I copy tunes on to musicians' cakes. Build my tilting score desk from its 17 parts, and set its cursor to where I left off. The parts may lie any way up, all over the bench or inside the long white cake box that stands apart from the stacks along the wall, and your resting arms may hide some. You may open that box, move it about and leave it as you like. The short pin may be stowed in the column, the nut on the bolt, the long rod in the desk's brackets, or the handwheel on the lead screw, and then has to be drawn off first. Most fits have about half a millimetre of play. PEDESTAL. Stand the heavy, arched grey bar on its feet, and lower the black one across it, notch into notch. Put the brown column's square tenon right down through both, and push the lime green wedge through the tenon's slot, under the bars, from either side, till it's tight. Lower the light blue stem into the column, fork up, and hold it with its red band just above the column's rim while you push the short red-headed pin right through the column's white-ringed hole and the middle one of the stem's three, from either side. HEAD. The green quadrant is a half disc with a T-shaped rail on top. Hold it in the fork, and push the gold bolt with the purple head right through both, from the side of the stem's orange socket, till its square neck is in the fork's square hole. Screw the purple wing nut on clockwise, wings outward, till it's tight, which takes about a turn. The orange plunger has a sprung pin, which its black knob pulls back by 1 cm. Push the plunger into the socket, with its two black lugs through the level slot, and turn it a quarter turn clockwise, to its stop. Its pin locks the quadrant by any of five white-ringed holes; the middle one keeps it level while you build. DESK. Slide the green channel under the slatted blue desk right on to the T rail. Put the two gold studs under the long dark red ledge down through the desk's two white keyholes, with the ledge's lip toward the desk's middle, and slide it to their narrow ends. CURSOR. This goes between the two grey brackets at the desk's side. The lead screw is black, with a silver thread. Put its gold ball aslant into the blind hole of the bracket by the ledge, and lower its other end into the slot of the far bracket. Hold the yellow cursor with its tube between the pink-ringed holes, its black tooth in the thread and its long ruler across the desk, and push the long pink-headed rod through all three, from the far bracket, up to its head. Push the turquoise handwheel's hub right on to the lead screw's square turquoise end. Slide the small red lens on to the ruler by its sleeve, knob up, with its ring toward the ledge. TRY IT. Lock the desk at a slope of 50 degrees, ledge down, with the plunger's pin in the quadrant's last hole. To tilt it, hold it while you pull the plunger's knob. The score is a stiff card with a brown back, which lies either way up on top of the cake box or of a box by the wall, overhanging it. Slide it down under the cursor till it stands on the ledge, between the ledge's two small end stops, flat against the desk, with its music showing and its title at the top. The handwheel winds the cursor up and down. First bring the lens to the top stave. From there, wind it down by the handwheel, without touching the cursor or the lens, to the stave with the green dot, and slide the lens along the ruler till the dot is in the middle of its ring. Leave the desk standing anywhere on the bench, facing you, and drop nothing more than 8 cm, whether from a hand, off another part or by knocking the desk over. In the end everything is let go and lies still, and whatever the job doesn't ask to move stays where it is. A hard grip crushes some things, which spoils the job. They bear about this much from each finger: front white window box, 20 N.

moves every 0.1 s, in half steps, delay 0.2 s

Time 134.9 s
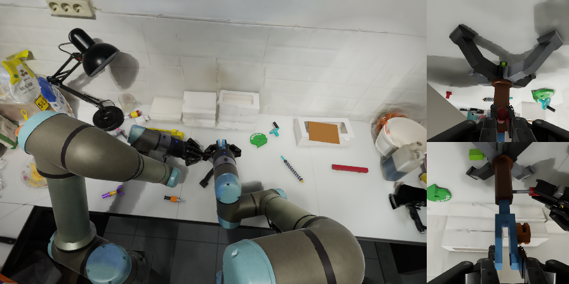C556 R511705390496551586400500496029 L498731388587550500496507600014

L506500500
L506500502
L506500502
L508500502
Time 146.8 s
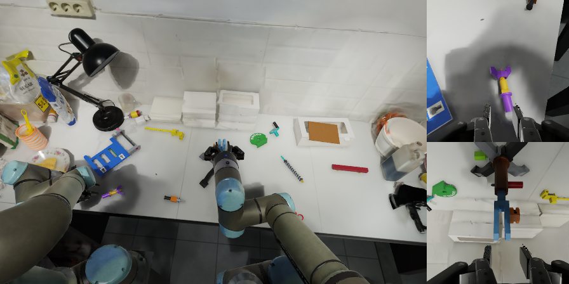C556 R512693380496551586400500496039 L380747352544588520534504406031

L496502494
hold
hold
hold
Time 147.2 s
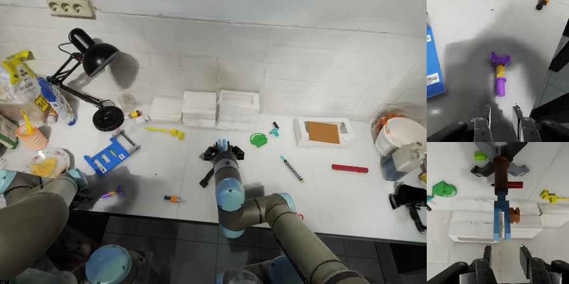C556 R512693380496551586400500496039 L378748349545587520541500409031

hold
L510506503
L520512509
L527516513498500502500
L522514509
L520514509
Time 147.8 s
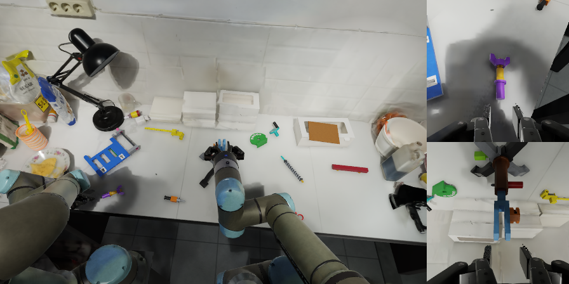C556 R512693380496551586400500496039 L380749351544587520541500409031

L522516509500502502500
L527518511
L522514509
L516518507
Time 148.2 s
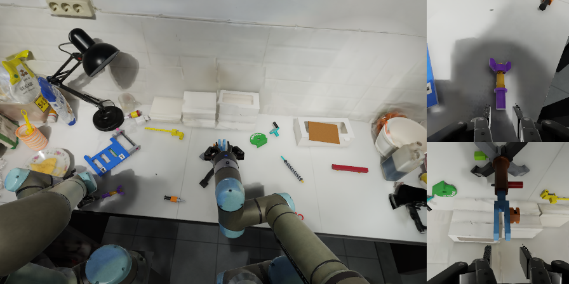C556 R512693380496551586400500496039 L385752352543588519540501408031

L514524505
L512526505
L510520503
L508518504
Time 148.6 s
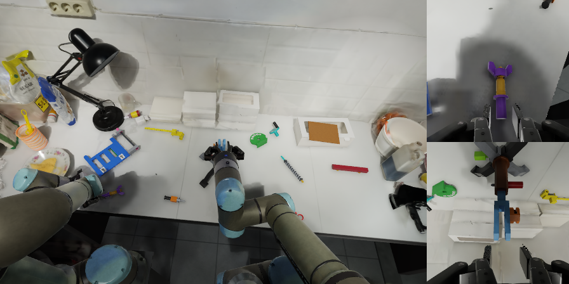C556 R512693380496551586400500496039 L387756354543588519540500408031

L508516502
L508514504
L506508502
L504506502
